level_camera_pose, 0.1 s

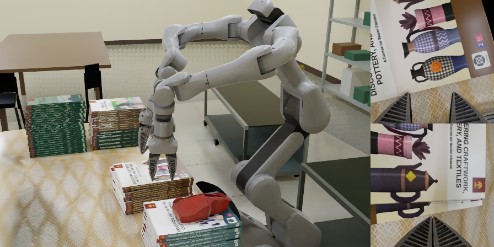R -179 739 1694, -30 94 -16, -90 -34 -29, 0. L -84 740 1457, -4 99 11, 100 3 7, 62. Camera 893, 0 34 94, 100 0 0
R455685673470594484410466471000 L479685614496599511600503507062

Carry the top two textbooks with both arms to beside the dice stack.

R455685672469594483411466471000 L474684613485598511599514507062
